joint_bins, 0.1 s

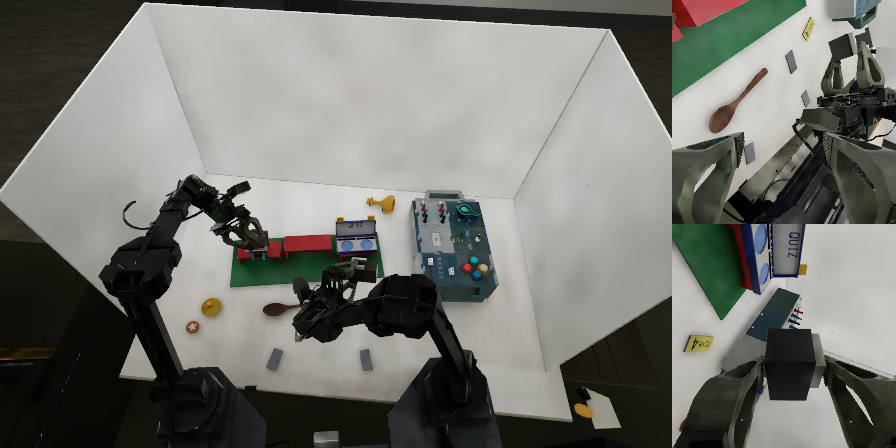R joints 67 27 28 -67 86 40, 297 -88 165, 75 -58 -30, 40 4 92, 51. L joints 2 20 4 -39 94 34, 355 164 234, -36 -64 -68, -28 -63 73, 66. Camera -167 -8 1059, 57 -4 -82, -6 -100 1

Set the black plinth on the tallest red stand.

133 131 125 120 132 137 38 125 136 122 120 136 129 255
